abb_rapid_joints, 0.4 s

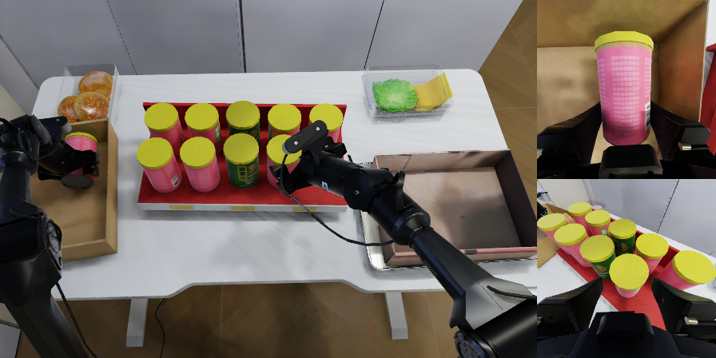R joints 27 94 -69 28 21 -33, 408 -40 172, 61 47 -64, 61 -79 0, 81. L joints 21 123 -98 -10 60 16, 447 436 44, 21 -1 -98, 15 -99 4, 68. Camera -7 1 846, 48 1 -88, 1 -100 0
T_ROB_R: MoveAbsJ [26.7,94.3,-69.3,28.1,20.6,-33.1], vmax, fine, tool0;
T_ROB_R: g_MoveTo 80.6;
T_ROB_L: MoveAbsJ [21.2,123.2,-98.3,-9.5,60.3,16.1], vmax, fine, tool0;
T_ROB_L: g_MoveTo 67.8;

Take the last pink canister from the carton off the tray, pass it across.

T_ROB_R: MoveAbsJ [25.5,89.3,-72.2,28.1,31.9,-28.8], vmax, fine, tool0;
T_ROB_R: g_MoveTo 89.9;
T_ROB_L: MoveAbsJ [22.1,113.2,-98.1,-9.6,63.8,15.6], vmax, fine, tool0;
T_ROB_L: g_MoveTo 62.7;
